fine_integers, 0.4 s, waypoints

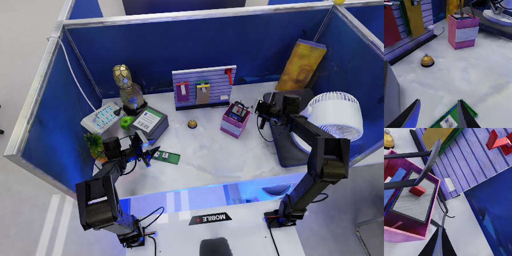R 467 -269 173, 73 53 -44, 67 -39 63, 0. L 338 201 141, 46 -85 -25, -88 -47 0, 40. Camera -131 96 939, 56 -7 -83, -12 -99 0
46654,-26877,17340,19785,16848,16191,0,33796,20089,14120,17828,-10710,13915,4024

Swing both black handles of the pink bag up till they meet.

49767,-29093,11600,19444,18122,16010,0,33800,20092,14140,17829,-10716,13923,4008
